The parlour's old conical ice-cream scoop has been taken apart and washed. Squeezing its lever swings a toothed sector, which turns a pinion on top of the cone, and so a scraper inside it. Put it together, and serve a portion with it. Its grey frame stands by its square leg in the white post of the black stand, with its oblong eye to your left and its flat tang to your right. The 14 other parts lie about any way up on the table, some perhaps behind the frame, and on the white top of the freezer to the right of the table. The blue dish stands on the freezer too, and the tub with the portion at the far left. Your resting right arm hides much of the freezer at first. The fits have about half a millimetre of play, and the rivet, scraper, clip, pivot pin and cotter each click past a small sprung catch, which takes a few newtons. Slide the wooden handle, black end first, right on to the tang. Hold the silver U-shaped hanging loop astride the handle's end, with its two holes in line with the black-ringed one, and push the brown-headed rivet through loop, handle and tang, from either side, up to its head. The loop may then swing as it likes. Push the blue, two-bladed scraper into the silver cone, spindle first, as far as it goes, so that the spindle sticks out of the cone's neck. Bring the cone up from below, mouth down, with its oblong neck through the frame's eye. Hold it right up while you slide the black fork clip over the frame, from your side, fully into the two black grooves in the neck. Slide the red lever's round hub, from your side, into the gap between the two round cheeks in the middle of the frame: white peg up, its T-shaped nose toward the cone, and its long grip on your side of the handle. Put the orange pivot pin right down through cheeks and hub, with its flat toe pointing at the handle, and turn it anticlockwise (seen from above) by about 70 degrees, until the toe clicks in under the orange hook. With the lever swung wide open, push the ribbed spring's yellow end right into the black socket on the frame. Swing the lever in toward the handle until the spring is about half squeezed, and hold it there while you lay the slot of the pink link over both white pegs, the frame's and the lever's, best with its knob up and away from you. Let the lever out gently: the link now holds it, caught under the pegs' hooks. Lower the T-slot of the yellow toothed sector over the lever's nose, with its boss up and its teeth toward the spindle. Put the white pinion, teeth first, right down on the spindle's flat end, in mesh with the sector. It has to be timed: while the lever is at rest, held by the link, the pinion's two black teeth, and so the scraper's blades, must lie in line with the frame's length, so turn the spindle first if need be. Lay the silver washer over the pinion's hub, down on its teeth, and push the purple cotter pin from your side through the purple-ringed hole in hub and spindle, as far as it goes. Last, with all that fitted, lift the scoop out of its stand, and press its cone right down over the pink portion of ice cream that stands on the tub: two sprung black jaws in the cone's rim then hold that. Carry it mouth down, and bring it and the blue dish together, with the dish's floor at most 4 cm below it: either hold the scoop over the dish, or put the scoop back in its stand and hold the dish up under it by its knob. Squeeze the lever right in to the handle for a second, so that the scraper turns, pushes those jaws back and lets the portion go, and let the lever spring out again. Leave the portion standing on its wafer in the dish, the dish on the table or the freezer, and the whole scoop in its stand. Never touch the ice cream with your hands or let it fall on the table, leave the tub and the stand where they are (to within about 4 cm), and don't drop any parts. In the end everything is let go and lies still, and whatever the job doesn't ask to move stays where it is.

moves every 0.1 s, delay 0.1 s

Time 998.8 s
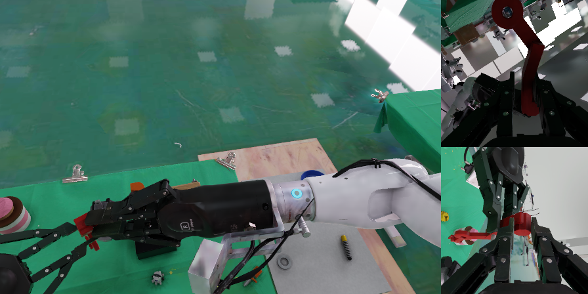C550 R461590289401511489487404524022e588552264 L461600293574507567443454568022e377552191

R501503502
R501502501 L493499493
L486498487
L487500490
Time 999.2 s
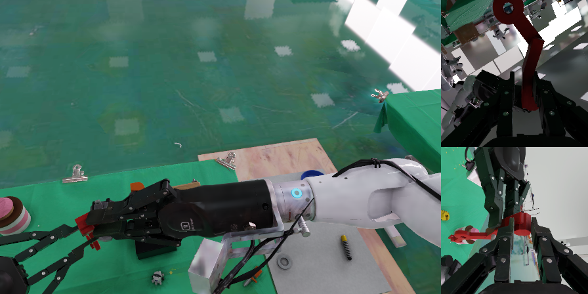C550 R461591290401511490487404524022e588552264 L459599291574507567443455568022e377552191

L489500492
L490499492
L489500492
L491500493
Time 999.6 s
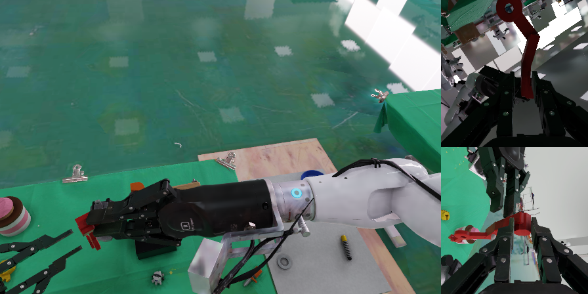C550 R461591290401511490487404524022e588552264 L455599287574507567443454568022e376551188

L492499494
L493499495
L493500495
L493500495
